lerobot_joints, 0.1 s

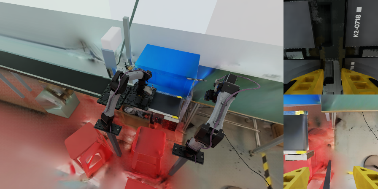R joints -13 77 97 -84 -6 -12, 272 -353 307, 45 1 -90, 1 -100 -1, 58. L joints -22 124 96 -66 0 71, 371 160 47, -4 3 -100, -100 5 4, 23. Camera -375 -95 1023, 59 20 -78, 32 -95 0
{"right_j1.pos": -12.8, "right_j2.pos": 77.4, "right_j3.pos": 97.4, "right_j4.pos": -84.3, "right_j5.pos": -6.5, "right_j6.pos": -11.7, "right_grip.pos": 61, "left_j1.pos": -22.1, "left_j2.pos": 123.5, "left_j3.pos": 96.4, "left_j4.pos": -65.5, "left_j5.pos": -0.5, "left_j6.pos": 70.6, "left_grip.pos": 25}

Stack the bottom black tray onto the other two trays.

{"right_j1.pos": -12.8, "right_j2.pos": 77.4, "right_j3.pos": 97.4, "right_j4.pos": -84.3, "right_j5.pos": -6.5, "right_j6.pos": -11.7, "right_grip.pos": 62, "left_j1.pos": -15.3, "left_j2.pos": 109.4, "left_j3.pos": 86.7, "left_j4.pos": -67.6, "left_j5.pos": -0.4, "left_j6.pos": 77.0, "left_grip.pos": 0}
